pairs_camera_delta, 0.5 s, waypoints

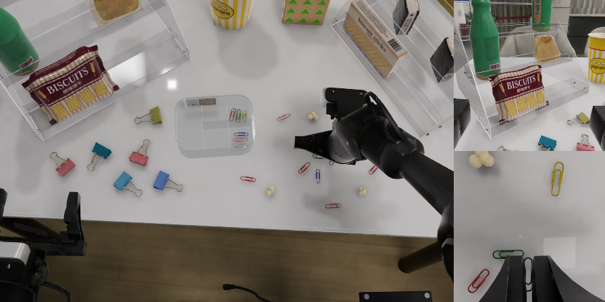R 195 3 870, 3 15 99, 99 10 -4, 4. L -277 71 693, 5 -92 39, 100 7 4, 90. Camera 850, 0 -36 -93

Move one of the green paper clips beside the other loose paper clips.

R: position x=+6 y=+5 z=+15 rotation rx=-0.6 ry=-0.1 rz=+0.6 grip=-3
